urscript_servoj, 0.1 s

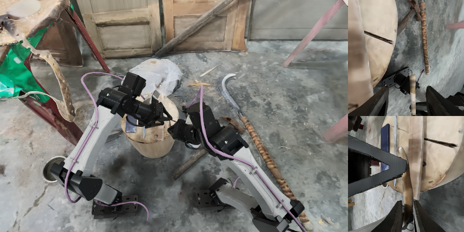R joints 34 56 72 -57 -16 52, 196 -42 334, 45 63 -63, 1 -71 -71, 12. L joints -29 89 102 -77 37 -39, 243 -19 332, 2 -70 -71, 1 -71 70, 41. Camera -127 -43 968, 52 -1 -85, -6 -100 -2
servoj([0.5908, 0.9796, 1.2641, -1.0020, -0.2767, 0.9121]) # right
rq_move(221) # right
servoj([-0.5002, 1.5563, 1.7828, -1.3393, 0.6536, -0.6730]) # left
rq_move(139) # left

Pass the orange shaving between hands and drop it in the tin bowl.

rq_move(255) # right
servoj([-0.5198, 1.5454, 1.7488, -1.3035, 0.6566, -0.6860]) # left
rq_move(141) # left
